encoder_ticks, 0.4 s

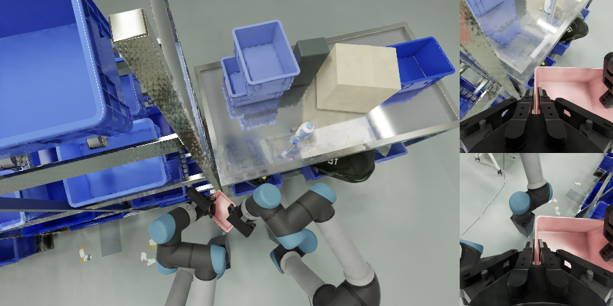R joints -158 -108 84 -63 -64 -104, 200 91 213, -21 39 -90, 82 57 6, 7. L joints -202 -124 103 -96 -114 27, 312 163 210, 23 -53 -82, -83 -54 11, 7. Camera 241 102 1106, 26 -7 -96, -26 -97 0
251,817,3001,1334,1319,866,7,-249,642,3217,955,754,2358,7

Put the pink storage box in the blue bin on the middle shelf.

243,834,3004,1322,1349,866,0,-228,668,3219,943,756,2384,0
